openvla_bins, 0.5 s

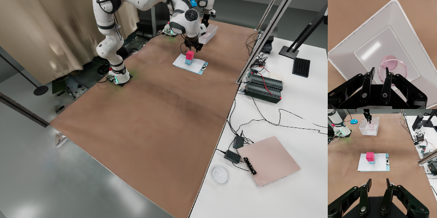R 238 -468 1031, 26 10 96, 87 40 -28, 52. L 514 -1037 1681, 1 56 83, 35 77 -53, 40. Camera 898, -1 -57 -82

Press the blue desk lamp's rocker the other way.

128 128 128 128 128 128 152 127 91 84 129 117 122 0
